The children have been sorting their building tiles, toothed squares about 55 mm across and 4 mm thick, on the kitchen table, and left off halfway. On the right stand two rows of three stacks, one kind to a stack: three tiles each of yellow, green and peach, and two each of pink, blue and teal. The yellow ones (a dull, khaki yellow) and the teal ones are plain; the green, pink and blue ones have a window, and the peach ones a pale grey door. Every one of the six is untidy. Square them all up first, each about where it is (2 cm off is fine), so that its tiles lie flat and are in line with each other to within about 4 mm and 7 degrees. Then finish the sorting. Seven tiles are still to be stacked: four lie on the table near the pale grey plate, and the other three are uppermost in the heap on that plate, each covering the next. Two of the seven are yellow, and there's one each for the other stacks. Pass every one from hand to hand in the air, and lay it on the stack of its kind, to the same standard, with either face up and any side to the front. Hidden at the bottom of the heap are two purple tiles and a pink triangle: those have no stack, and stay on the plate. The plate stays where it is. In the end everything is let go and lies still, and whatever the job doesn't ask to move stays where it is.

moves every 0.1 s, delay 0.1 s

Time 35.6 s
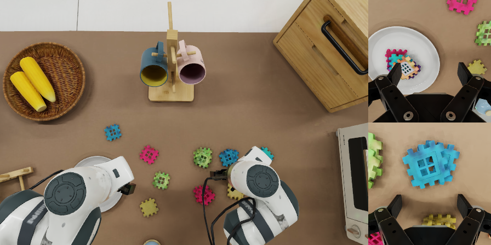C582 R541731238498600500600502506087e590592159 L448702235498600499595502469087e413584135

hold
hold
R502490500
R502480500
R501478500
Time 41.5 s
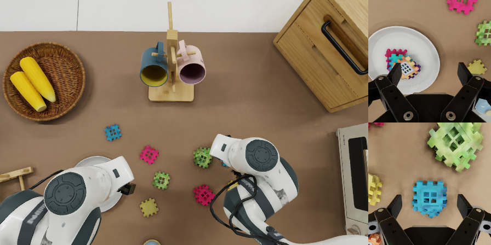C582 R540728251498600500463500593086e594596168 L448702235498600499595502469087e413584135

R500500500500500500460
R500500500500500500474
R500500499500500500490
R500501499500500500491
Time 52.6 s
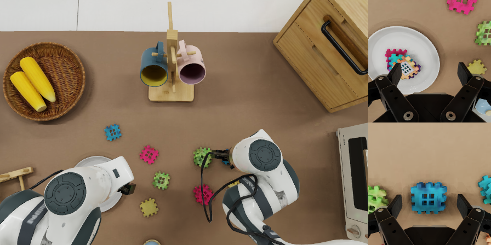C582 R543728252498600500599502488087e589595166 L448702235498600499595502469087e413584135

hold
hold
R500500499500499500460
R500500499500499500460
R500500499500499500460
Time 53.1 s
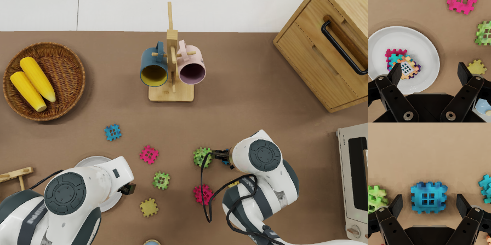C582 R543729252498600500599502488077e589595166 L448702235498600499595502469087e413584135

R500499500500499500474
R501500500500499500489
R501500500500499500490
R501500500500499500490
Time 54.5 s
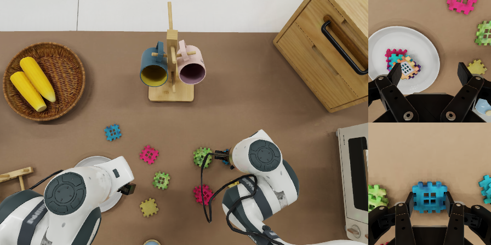C582 R543729252498600500599502489052e589595165 L448702235498600499595502469087e413584135

R500500499500500500524
R500500499500500500524
R500500500500500500524
R500500500500500500512
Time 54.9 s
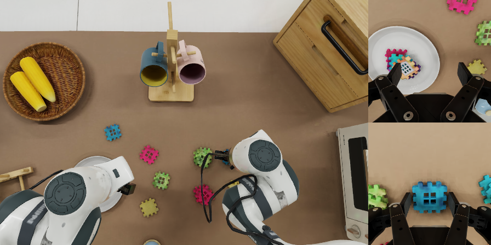C582 R543729252498600500599502489070e589595165 L448702235498600499595502469087e413584135

hold
hold
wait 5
R493490499500500500512
R486480499500500500512
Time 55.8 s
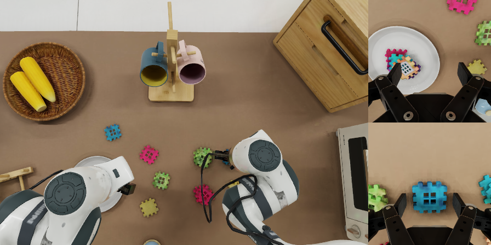C582 R542729252498600500599502489076e589595165 L448702235498600499595502469087e413584135

R472478498499505500511
R461478497499510500500
R458483496498513499500
R459491495497515499500
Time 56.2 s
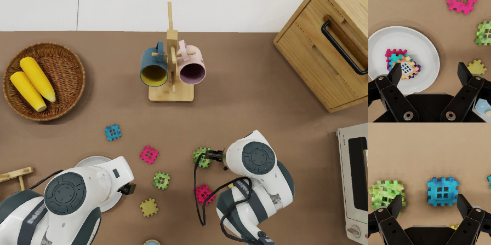C582 R535724252497600502599503486087e587594163 L448702235498600499595502469087e413584135

R464497497497515499500
R470502499497515499500
R476505501497513499500
R481508502497512498500
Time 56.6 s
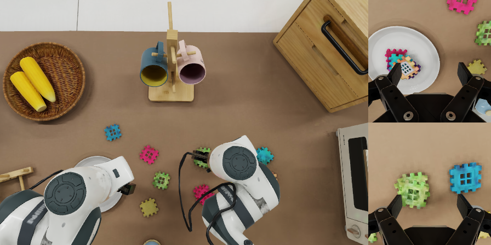C582 R525721250496600502597504474087e585595163 L448702235498600499595502469087e413584135

R485509503497512498500
R487509504497512498500
R489509504498511498500
R490508504498510498500
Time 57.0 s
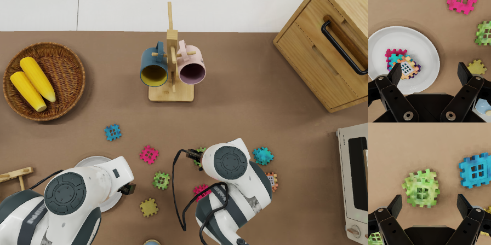C582 R521723249496600501594504465087e583596165 L448702235498600499595502469087e413584135

R492509504498508498500
R493510505498506498500
R496509505499504497500
R497507505499503497500
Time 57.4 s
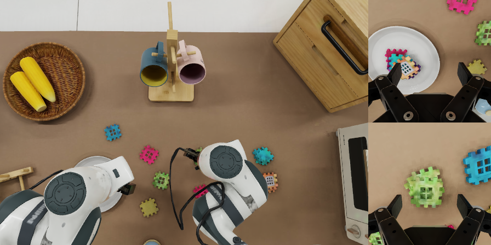C582 R519724249496600500592504461087e582597167 L448702235498600499595502469087e413584135

R498506506499503497500
R498504506500503498500
R499504506500503498500
R499503506500503498500
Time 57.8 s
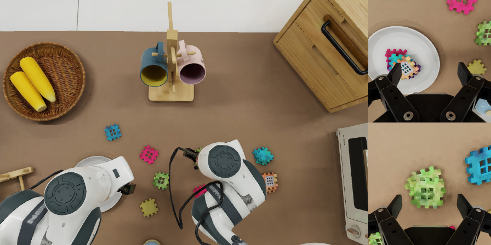C582 R518725249496600500592504460087e582597167 L448702235498600499595502469087e413584135

R499503506500503498500
R499503506500503498500
R499503506500503498500
R499503506500503498500
R498503505
R499503503
R499502501
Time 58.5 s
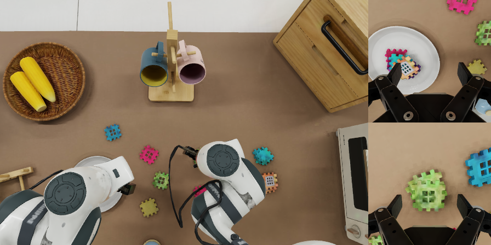C582 R518726250497600501591503458087e581598168 L448702235498600499595502469087e413584135

hold
hold
hold
R501500498
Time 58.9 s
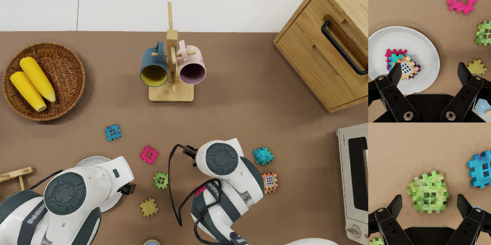C582 R518726251497600501591503458087e581598169 L448702235498600499595502469087e413584135

hold
hold
hold
R500500499499500499460
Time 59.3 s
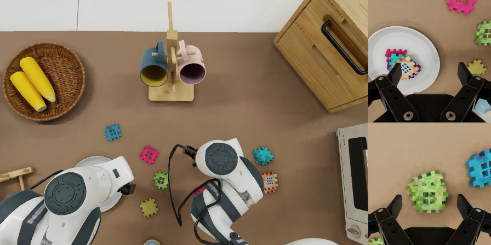C582 R518726250497600500591502458087e581598169 L448702235498600499595502469087e413584135

R500500499499500499460
R499500500500500500460
R499500500500500500474
R499500500500500500490
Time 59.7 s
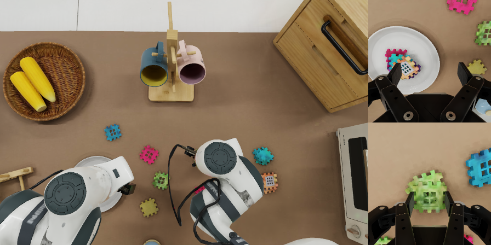C582 R518726250498600500591502458052e581599169 L448702235498600499595502469087e413584135

R500500499500500500491
R500500499500499500491
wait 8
R500497499
R500493499
R500493501500494500490
R501492503500488500490
R502493505500483500490
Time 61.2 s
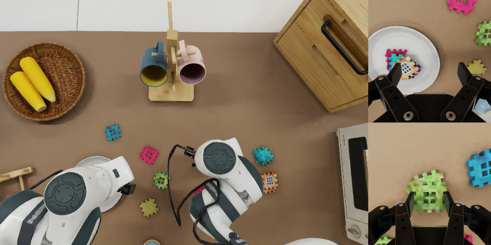C582 R518726250498600500592501460052e581599169 L448702235498600499595502469087e413584135

R503494506500481500490
R504497507500480501490
R504499508500480501490
R503502506500485501490
